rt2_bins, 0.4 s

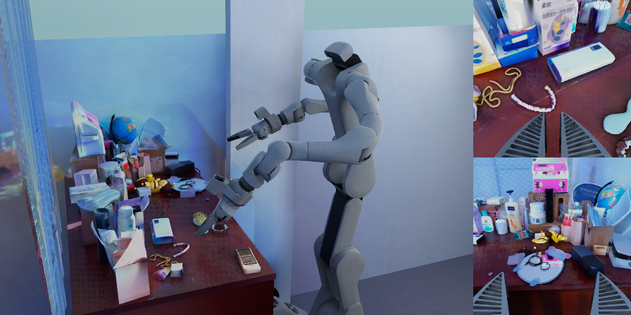R 356 -263 167, 93 -1 -37, -2 -100 -1, 118. L 678 297 61, 56 -32 -76, -50 -86 0, 19. Camera 1048 1688 853, -32 -88 -34, -94 34 0

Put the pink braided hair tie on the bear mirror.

0 128 128 128 128 128 128 3 159 109 116 127 129 137 203
